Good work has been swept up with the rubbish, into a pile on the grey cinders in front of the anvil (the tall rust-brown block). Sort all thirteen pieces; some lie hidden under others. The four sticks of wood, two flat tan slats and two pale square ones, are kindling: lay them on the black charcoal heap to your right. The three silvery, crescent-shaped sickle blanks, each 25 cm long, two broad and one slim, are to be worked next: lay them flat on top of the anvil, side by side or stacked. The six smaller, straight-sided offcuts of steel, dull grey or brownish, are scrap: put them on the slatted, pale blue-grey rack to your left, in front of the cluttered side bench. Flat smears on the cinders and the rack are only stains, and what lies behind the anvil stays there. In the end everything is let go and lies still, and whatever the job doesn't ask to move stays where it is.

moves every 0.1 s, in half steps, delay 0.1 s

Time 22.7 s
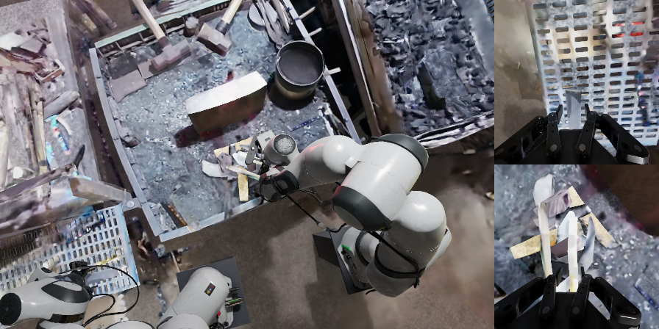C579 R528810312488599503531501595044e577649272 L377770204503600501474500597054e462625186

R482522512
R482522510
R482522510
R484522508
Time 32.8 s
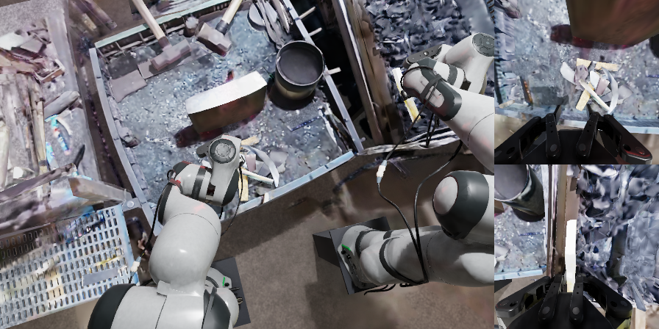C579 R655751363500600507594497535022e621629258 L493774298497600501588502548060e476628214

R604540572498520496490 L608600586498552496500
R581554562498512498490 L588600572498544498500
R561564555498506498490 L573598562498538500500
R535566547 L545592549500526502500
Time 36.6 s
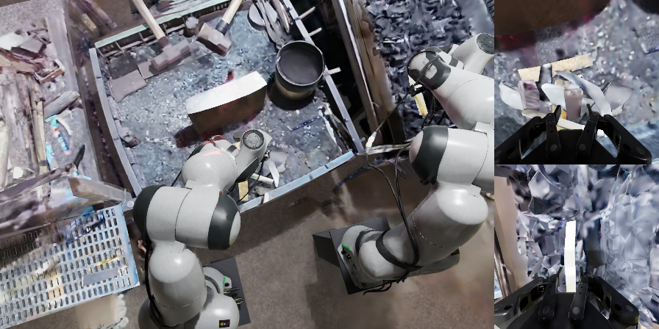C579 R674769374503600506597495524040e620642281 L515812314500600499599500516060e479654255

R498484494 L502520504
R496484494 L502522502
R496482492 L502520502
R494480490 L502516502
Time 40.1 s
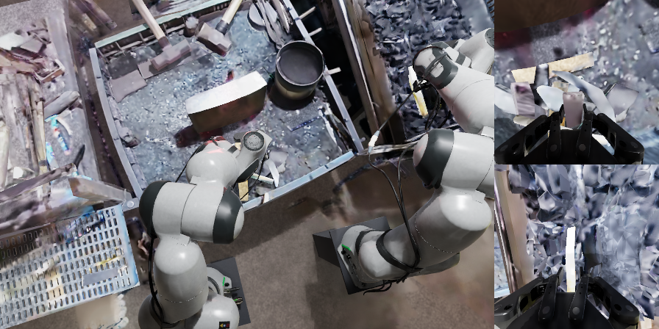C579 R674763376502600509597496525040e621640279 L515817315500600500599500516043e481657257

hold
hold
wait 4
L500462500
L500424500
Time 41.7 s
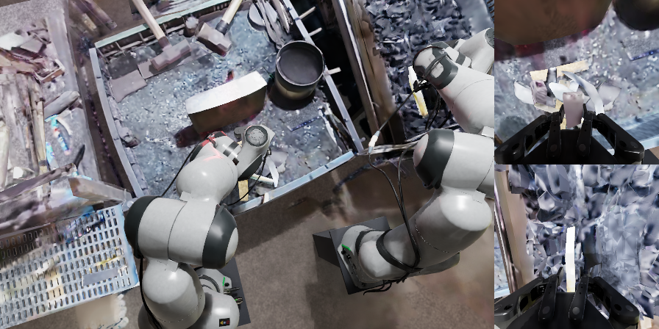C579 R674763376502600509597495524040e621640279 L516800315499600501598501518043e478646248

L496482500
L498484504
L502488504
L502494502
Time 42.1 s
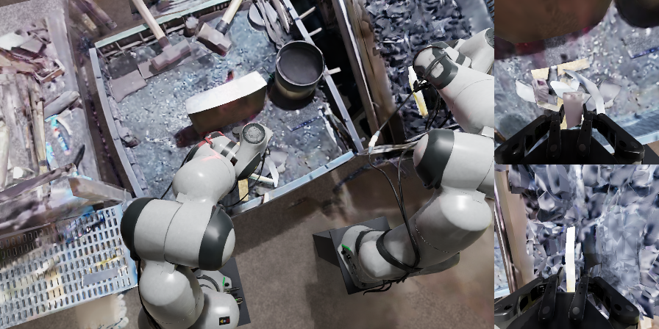C579 R674763376502600509597495524040e621640279 L515798315500600499599500517043e477645247

hold
hold
L500504498
L500504500
hold
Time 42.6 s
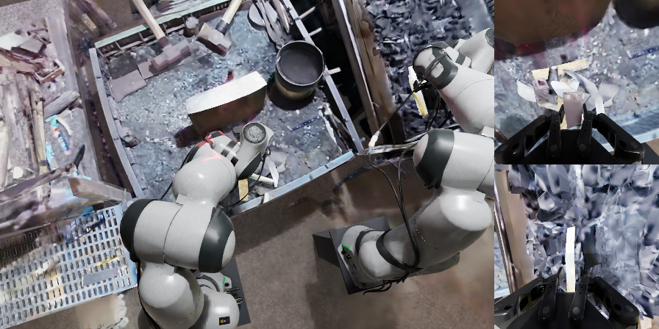C579 R674763376502600509597495524040e621640279 L515797315500600499599500517043e477645246

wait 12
R500470500 L482488490502494498490
R498442500 L463472477502486498490
R470410489498496502500 L431446456502476500490
R441388477496492502500 L403422438502470500490
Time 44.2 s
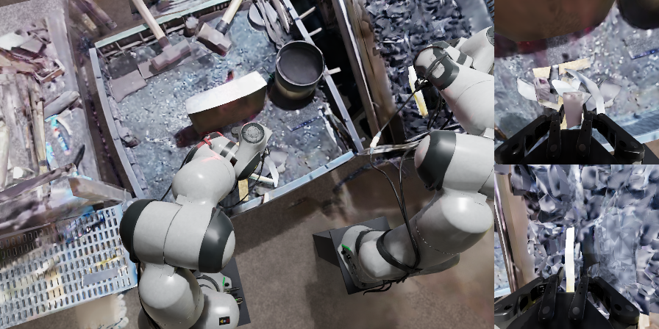C579 R674760376503600509597494525040e621639276 L513797314500600498598500520043e476644245

R395414458494482504500 L380398423504464502490
R361452441494476504500 L370386411504460502490
R338494428492472504500 L364380401504460504490
R332520420490470504500 L364382395504460506490
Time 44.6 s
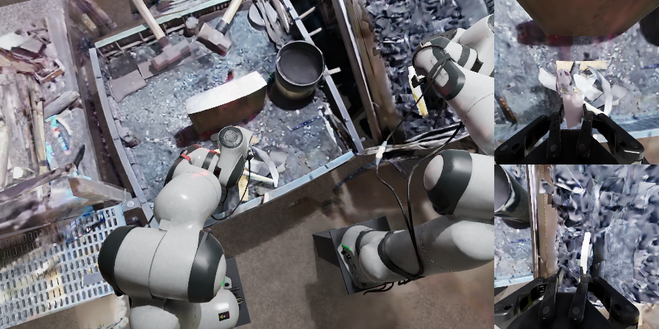C579 R660747372502600507594495533040e620632265 L498786306503600498592498539043e473635232

R334528422490470504500 L366384393502460506490
R340528428492470502500 L368388395502458508490
R346530429494470502500 L368390397502458508490
R348530429496470500500 L366392401502458506490
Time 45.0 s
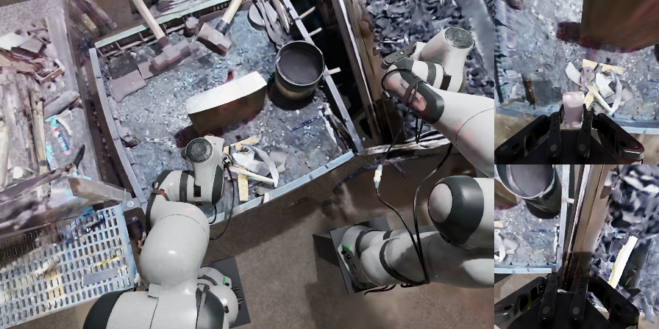C579 R634751360500600501587499549040e618628255 L480771294503600499581499558043e475626208

R350534429500470502500 L366394403502458506490
R352536427502472502500 L368396403502458504490
R354538425504472504500 L368404399502456504490
R356540423504474504500 L370412395502456504490
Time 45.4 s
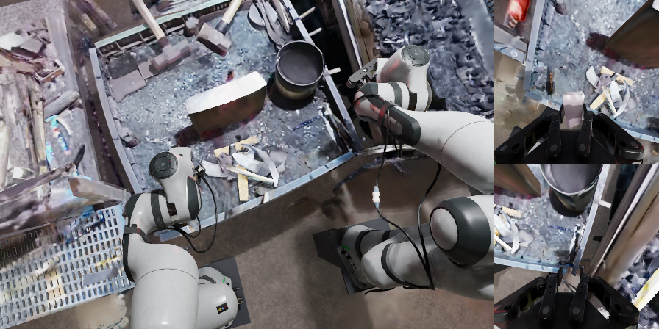C579 R610757350500600500578500562040e617627250 L460757281502600499567500574043e480625185

R356544423504474504500 L367426387502454504490
R358546425504474504500 L365436381502456506490
R358548425504474504500 L361452373500456508490
R358548425502474504500 L361462367498456510490
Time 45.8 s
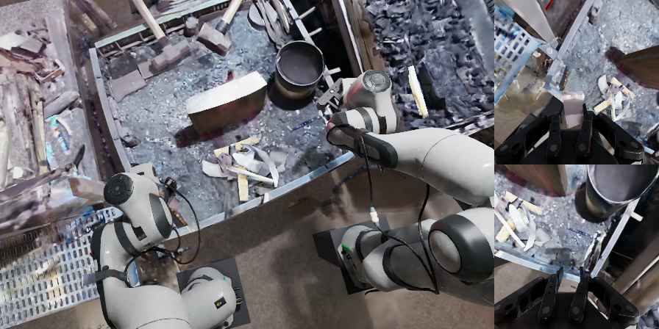C579 R587763338499600501568500574040e614626246 L443747267505600501547497588043e488629170

R356550427502474504500 L363476361496456510490
R354552429502474506500 L367486357496456510490
R352558431500476506500 L367494359494458508490
R352566431498476506500 L367498359494460508490
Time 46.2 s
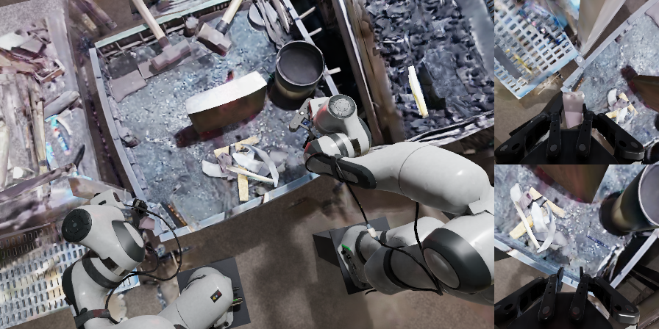C579 R566769325497600504555499584040e610626245 L424744250504600502526497597043e495632165

R350570433498476504500 L359508371494458506490
R349574435498476504500 L349516383492456506490
R351574439498478504500 L342532417492454506490
R351572443496480504500 L335546444488454504490
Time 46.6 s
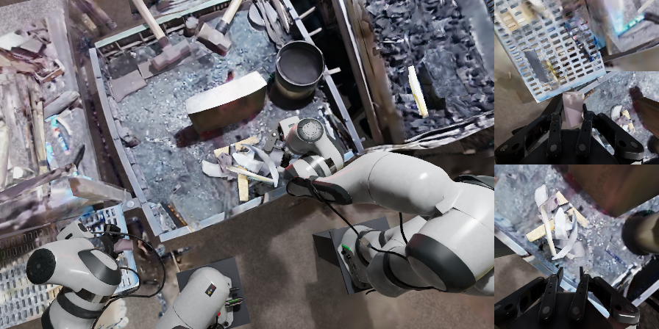C579 R544776312495600504541498591040e601628248 L406745233502600505504495600043e496632169

R361576453496482504500 L339560470486458502490
R371578461496484502500 L348570485484462500490
R391586472496486502500 L370578493486468498490
R406590480496488502500 L392580496488472498490
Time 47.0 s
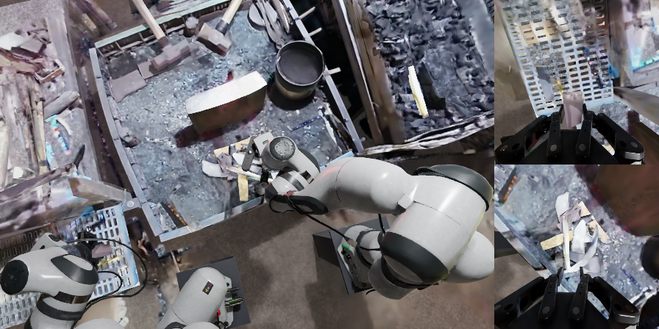C579 R525784302493600503529499596040e590632252 L387752229500600505485495599043e481626181

R432590494498494500500 L422574496492480500490
R450588501 L444564497494486500490
R466578509 L464550497496490502490
R478568514 L474538497496492502490
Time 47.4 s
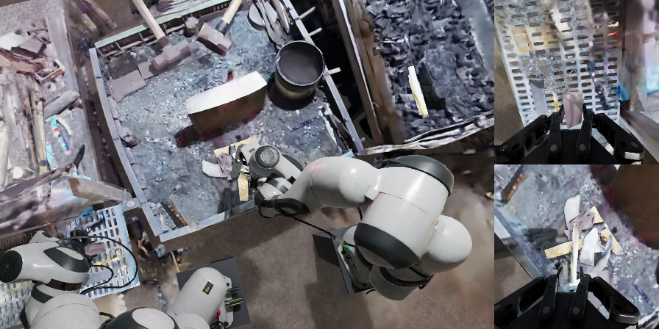C579 R516794298492600502524500597040e581638257 L378764229501600501477499597043e464625192

R484556518 L480526498498494502490
R488548520 L482520498498494502490
R490542518 L482516498498494502490
R492538518 L484514498
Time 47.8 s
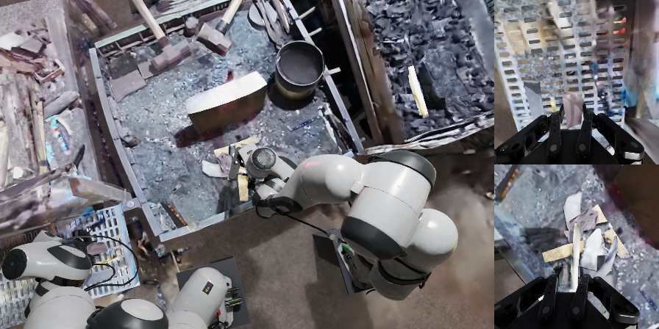C579 R515799298492600502524500597040e577642260 L377768229501600500476500597043e459625195

R492532518 L484512498
R494528518 L484508500
R494524518 L484504500
R494524516 L484504500
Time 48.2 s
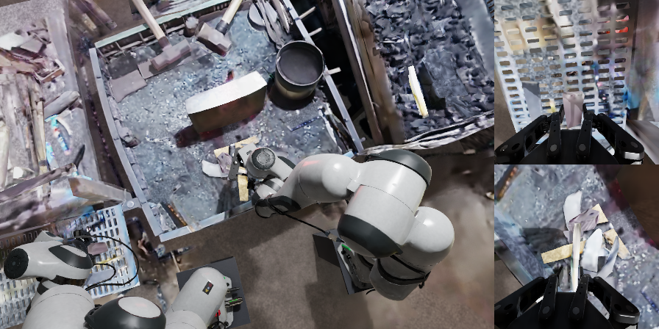C579 R514801298492600502524500597040e575643261 L377769229501600500476500597043e458625196

R496524516 L484504500
R496524516 L486504500
R496522514 L486504500
R496518510 L490504498
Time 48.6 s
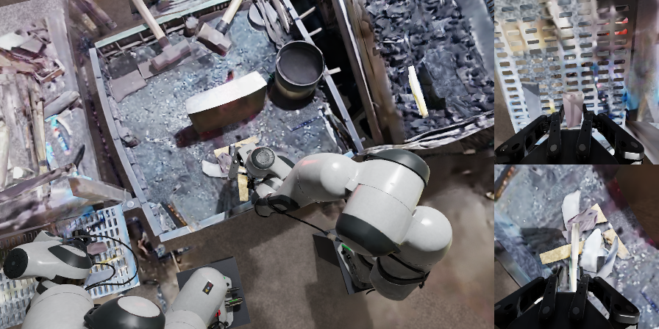C579 R514802299492600502525500597040e575644262 L376769229501600500475500597043e458625196

R496510504 L494504498
L496504496
R500496500 L498504496
R502492498 L500504496
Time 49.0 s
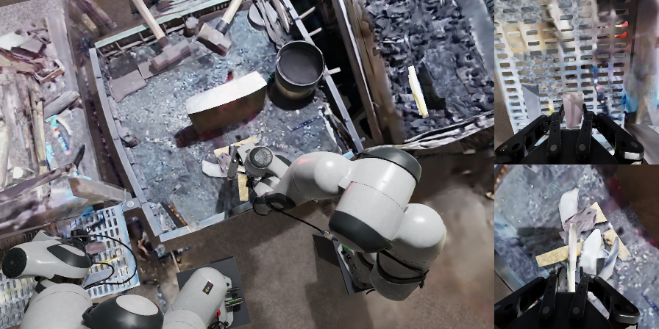C579 R514805300493600502525500597040e572646263 L375769229501600500474500597043e457626196

R502492498 L500502496
R504492498 L500502496
R504492498 L500502496
R504492498 L500502496
R504492498 L500502496
R504494498 L500502496
R504494498
R506496496 L500502496
R506498496
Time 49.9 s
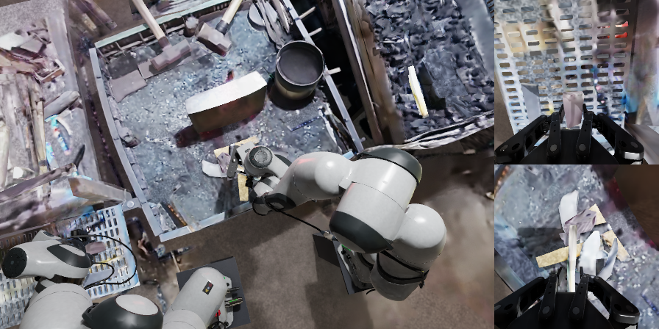C579 R513804301492600503525500597040e573646263 L375770229500600500474500597043e457626196

R506500496 L500502496
R506500496 L500502496
L500502496
hold
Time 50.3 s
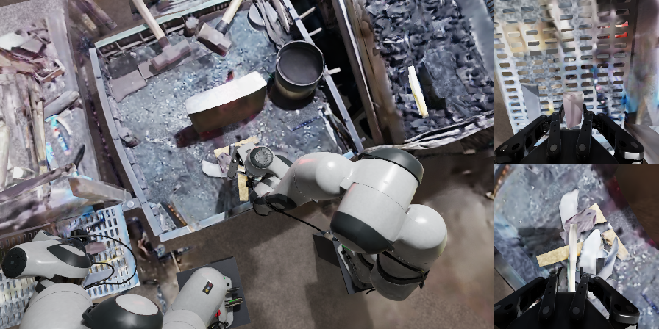C579 R514804300492600502525500597040e573645262 L375770229500600500474500597043e457626196

hold
hold
hold
R498506500 L500502496500500500518
R496512500 L500502496500500500518
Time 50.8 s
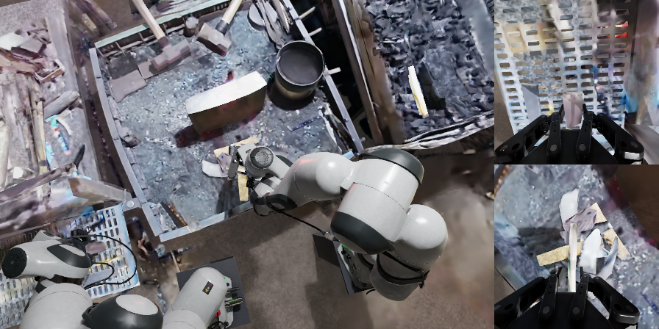C579 R514804300492600502525500597040e573645262 L375770229500600500474500597043e457626197

R496518500 L500502496500500500518
R494524500 L502502496500500500512
R494530500 L504500498
R492536500 L504496500
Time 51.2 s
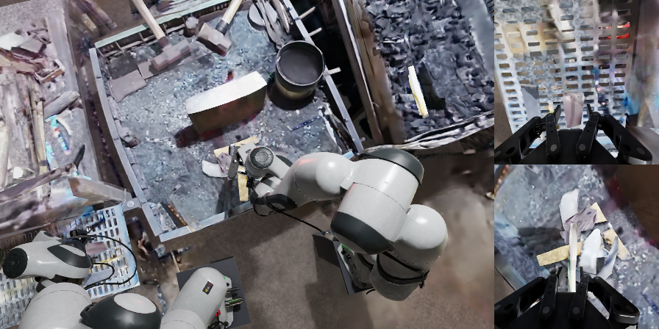C579 R514804300493600502525500597040e573645262 L374770229500600500473500596061e456626197

R490540500 L504494502
R488536502 L504494502
R484534504 L504494500
R482532506 L504494500
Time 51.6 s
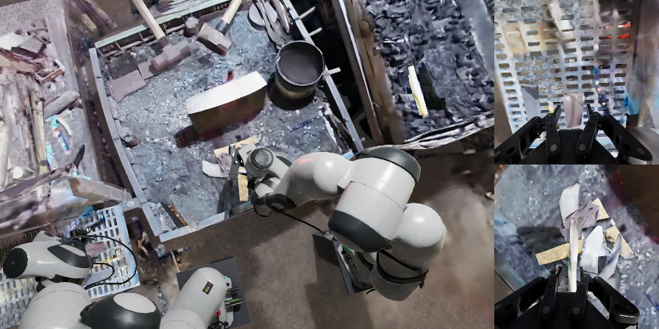C579 R515806299494600501525500597040e572646263 L374771229500600500473500596061e456626197

R480532508 L504494500
R478534508 L504494500
R478534508 L504494500
R478536508 L504494500
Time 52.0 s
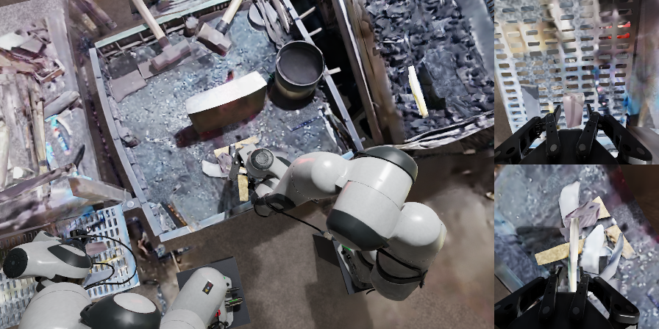C579 R515808299494600501525500597040e571647264 L374771229500600500473500596061e456626197

R478536508 L504494500
R478536510 L504496500
R478536510 L506498500
R478534510 L506500500
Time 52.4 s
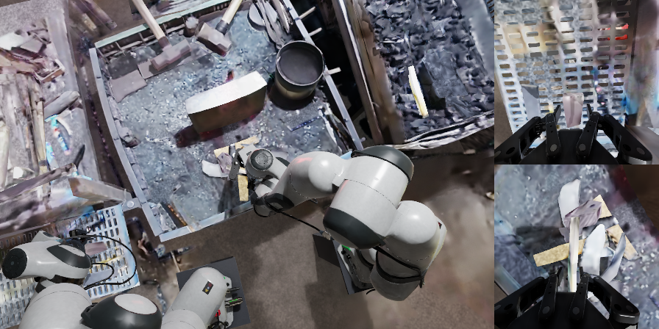C579 R515810299494600501525500597040e570649265 L374770229500600500473500596061e457626197

R478534510 L506502498
R480536508 L504502500
R480532508 L504502500
R480528508
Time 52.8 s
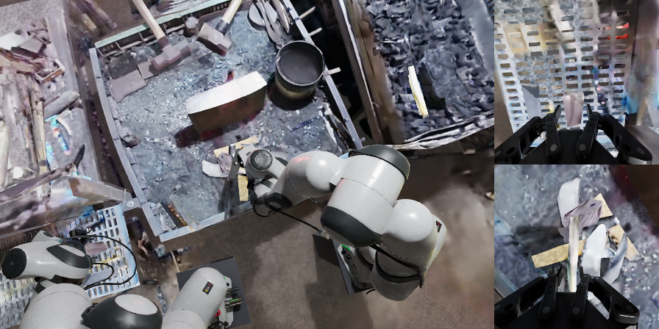C579 R515811299493600501525500597040e569650265 L374770229500600500473500596061e457626197

R480526508
R480522508
R482522508
R482522508
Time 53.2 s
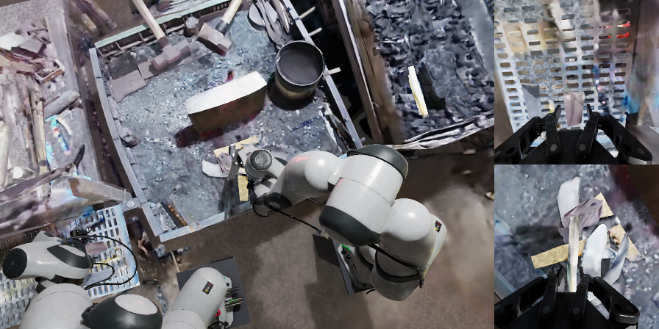C579 R515812299493600501525500597040e569651266 L375770229501600500473500596061e457626197

R484522508
R490518506
R494510504
R498502504
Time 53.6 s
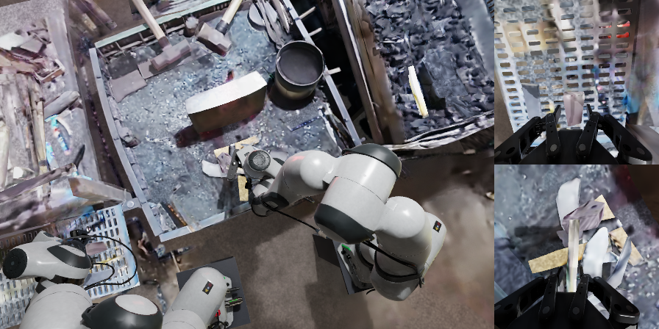C579 R513815300492600502525500597040e567653267 L375770229500600500474500596061e457626196

R500496502
R502492500
R504492498
R504492498
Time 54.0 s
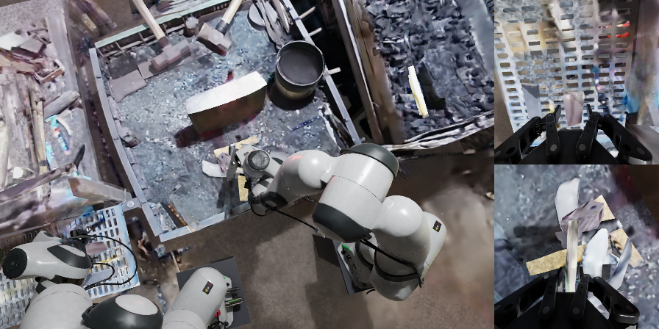C579 R512815300492600502525500597040e566654267 L375770229500600500474500597061e457626196

R504492498
R504492498
R504492498
R504492498
R504494496
R506496496
R508498496
R508500496
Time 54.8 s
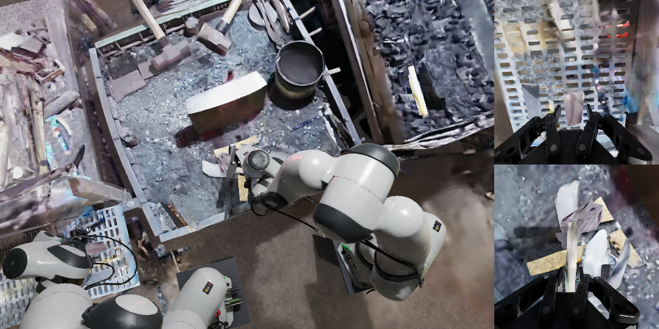C579 R512815301492600503525500597040e566654267 L375770229500600500474500597061e457626196

R506500496
R502500498
hold
R498500500498500500461
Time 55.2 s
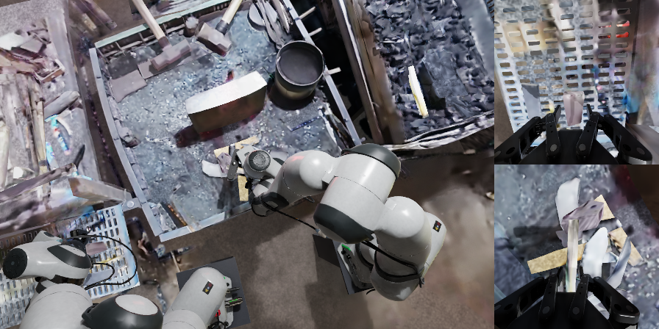C579 R513815300492600502525500597040e567653267 L375770229500600500474500597061e457626196

R498500500498500500461
R498500500498500500462
R500500500498500500477
R500500500498500500477
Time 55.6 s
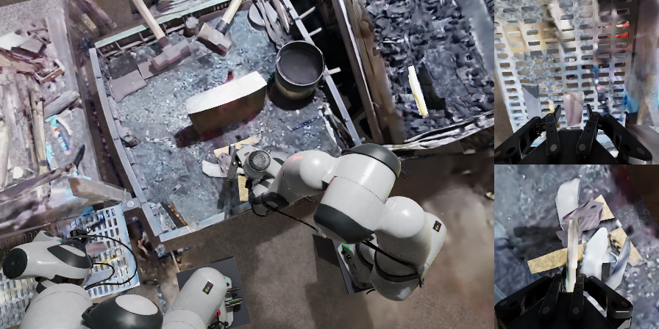C579 R513815300493600502525500597023e567653267 L375770229500600500474500597061e457626196

R498500500498500500477
hold
hold
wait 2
R496466502
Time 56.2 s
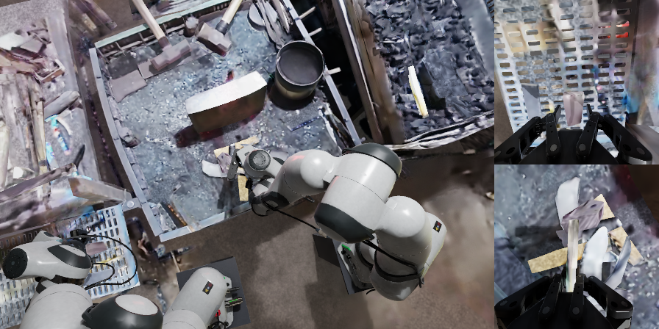C579 R513814300493600502526500597023e567653267 L375770229500600500474500597061e457626196

R496432502
R498400502498498490490
R504380500496498478490
R506406498498498480490
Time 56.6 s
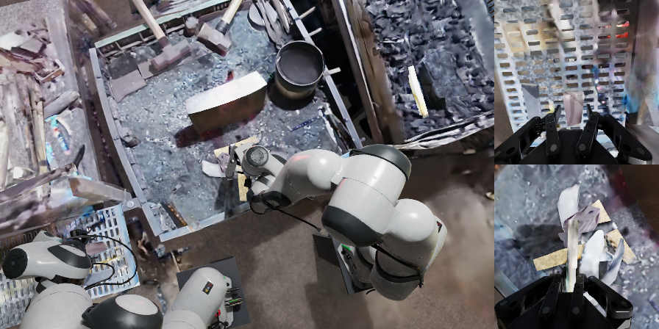C579 R512807300495600500525502597023e571649265 L375770229500600500474500597061e457626196

R500442500502500488490
R498482498
R502510496
R504518498
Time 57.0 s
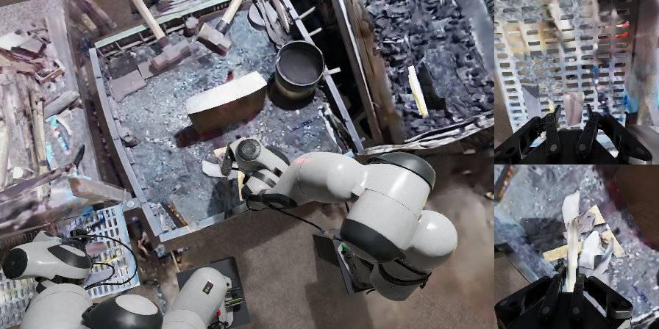C579 R512795300501600498524501597023e576642259 L375770229500600500474500597061e457626196

R504518498
R500516498
R496512500
R494506502
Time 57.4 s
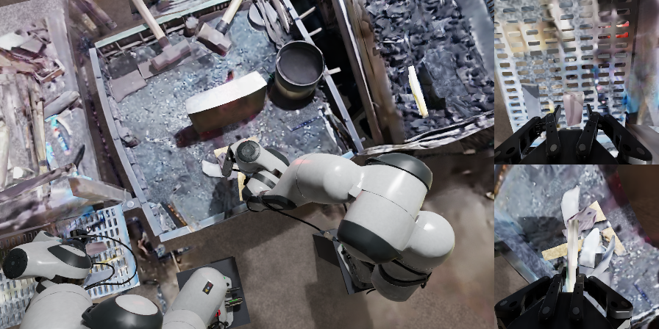C579 R514797300503600499525501597023e575642259 L375770229500600500474500597061e457626196

R492502506
R492498506
R494498506
R496498504
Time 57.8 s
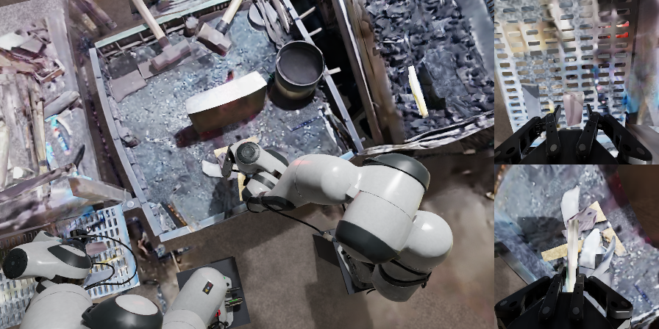C579 R513797300503600499525500597023e574643259 L375770229500600500474500597061e457626196

hold
hold
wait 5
R524488513498506500490 L500470500500500500518
R549476525500510502490 L502440500500500500518
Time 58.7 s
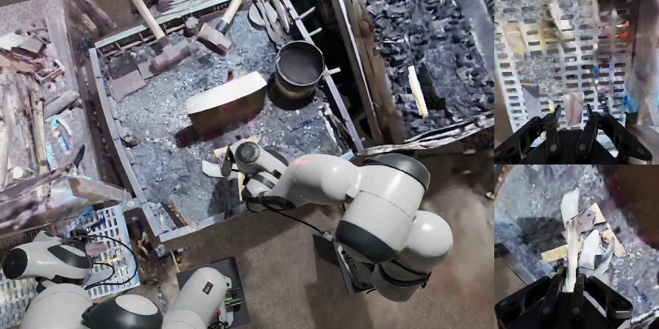C579 R513797300502600500525500597023e575642259 L375770229500600500474500597061e458625196

R587454546500518504490 L534402495500510500517
R619434557500524506490 L566372491500518498505
R643414561500528508490 L612370490500532498500
R655402561500530510490 L650384489502544498500
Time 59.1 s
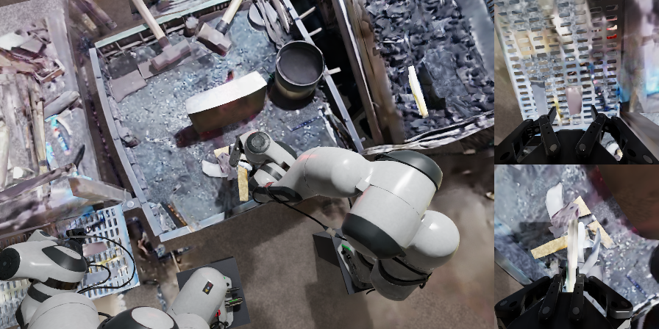C579 R523794309502600501534499594023e580640260 L378759229501600499480501598079e467625190

R659396554500530510490 L674412512502554498500
R657398549500530510490 L685434536504558498500
R655402543500530510490 L676456570502556500500
R651404541498528510490 L662470594502554500500
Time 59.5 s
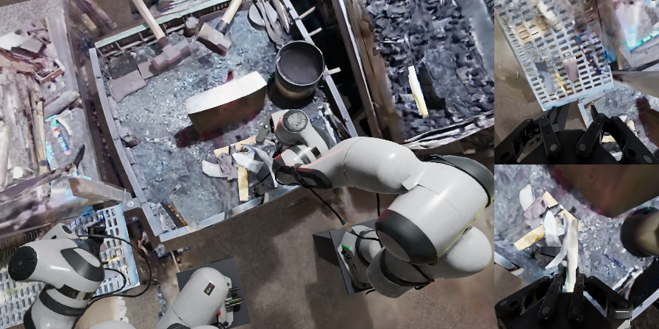C579 R545782324499600504549497587023e594632257 L401746232502600499505501600079e490628174

R649408541498528510490 L651480615502550498500
R645408541498528510490 L643488627500546494500
R643412543498528510490 L637500633496540494500
R641414543500528510490 L633510635492538494500
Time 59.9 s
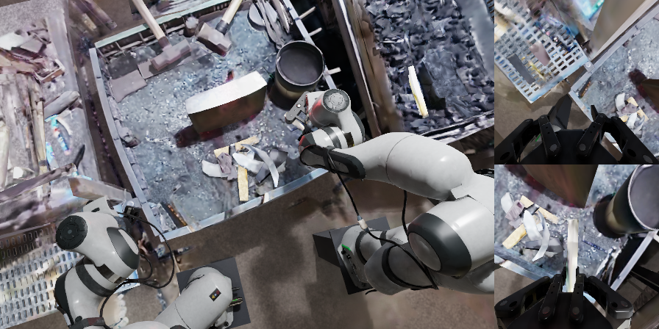C579 R569769335497600506563497577023e607627250 L422744248498600498532502595079e495633164

R641422545500528510490 L627528639492536490500
R643426547500526510490 L619544649494536486500
R645434551500526510490 L609570654499536476500
R645440555502526508490 L603590654503538470500
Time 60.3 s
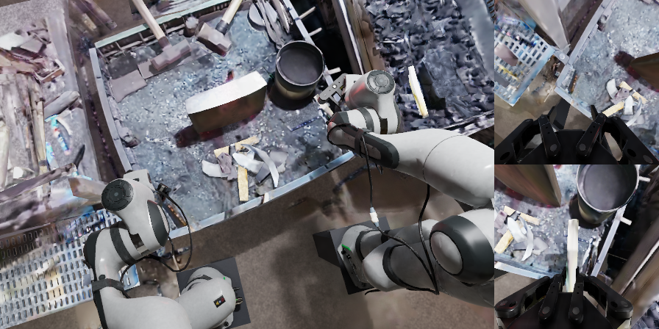C579 R592759345496600509576498566023e616626245 L440747266497600497552504585079e488630169

R647450555500528508490 L595610648507542464500
R645458555498528506490 L587624642509544462500
R647470555496528506490 L581630638513546460500
R647482559496528506490 L577634638515546460500
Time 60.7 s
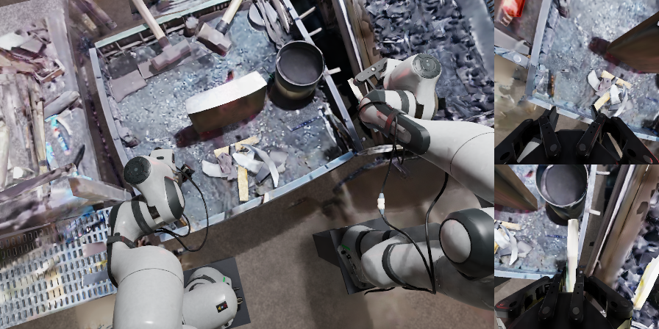C579 R617752355496599512585497552023e620626245 L455761285510599502570491571079e476625192

R647496561496528506490 L573634636515544462500
R647506563496528506490 L571634634513542464500
R635516559496524506490 L567630625511538466500
R627522557496522504490 L569628618509534466500
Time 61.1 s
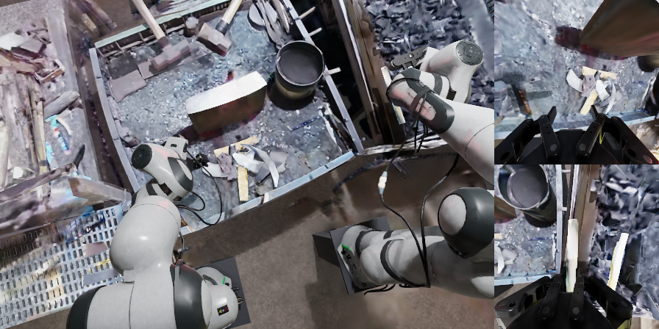C579 R642749362498599513593498537023e621627252 L466778301529596505581473552079e467629219

R603538550496518504490 L564618603507528470500
R583552544496516506490 L560612589505524472500
R551564533496508506490 L552596567504514478500
R529568525498502506490 L545582551502506484500
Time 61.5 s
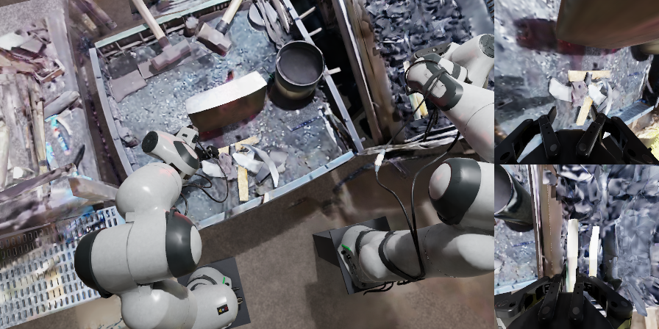C579 R660754368499599512597498525023e621631264 L474794312540592502585462537079e461641240

R506560520500498506490 L539564537502502488500
R494548518502498506490 L533550529502498490500
R490534516504498506490 L529538523504498492500
R490524514504498506490 L524532519504496492500
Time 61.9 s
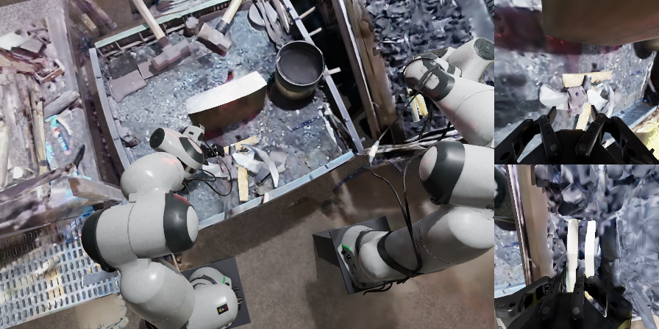C579 R664764369500600509597498524023e620636272 L479803316543590500585460535079e458648248

R490518514504496506490 L520526516504496494500
R492514512506496506490 L518524514502496494500
R492508512506496506490 L514520514502498494500
R492506512506498506490 L512516514502498494500
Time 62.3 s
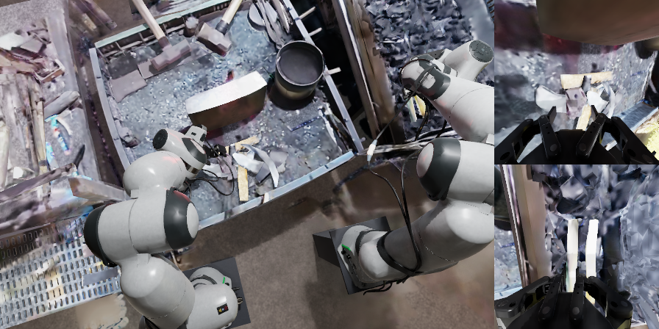C579 R663767370500600509597498524023e620637274 L480806316543590501585459535079e458650250

R490502510504498506490 L510514516502498494500
R490502510504498506490 L510514514502498494500
R490502510504498506490 L510514514502498494500
R490502510504498506490 L512514512502498494500
